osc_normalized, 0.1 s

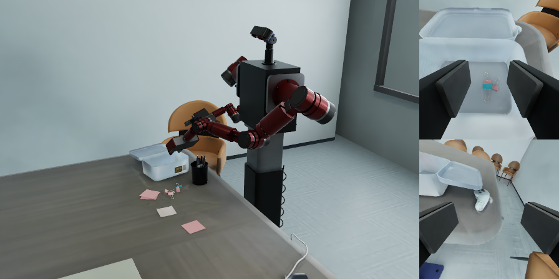R 284 -429 139, 92 0 -38, 11 -96 27, 78. L 453 -149 116, 23 -71 -67, -95 -31 0, 41. Camera 939 1740 890, -32 -88 -34, -94 34 0

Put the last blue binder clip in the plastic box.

[0.000, 0.000, 0.000, 0.000, 0.000, 0.000, -0.99, 0.019, 0.060, 0.001, 0.030, 0.013, -0.013, -0.06]
